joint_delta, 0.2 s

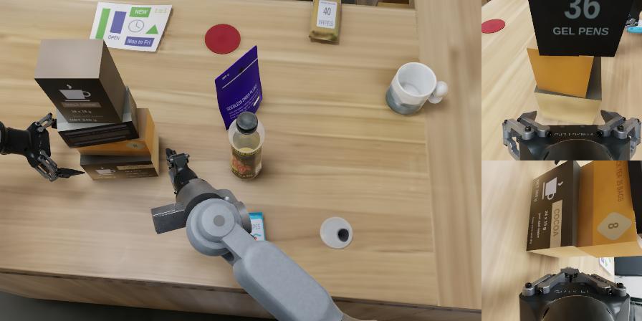R joints -54 89 -25 91 -73 -29 -38, 486 196 72, 70 45 -56, 58 12 81, 0. L joints 154 25 -63 -65 -67 -26 50, 475 383 66, 22 -65 -73, -95 -30 -2, 102. Camera 97 7 1017, 37 3 -93, 8 -100 0

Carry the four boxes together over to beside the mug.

R503506500489500502503500 L504507501503501502499500
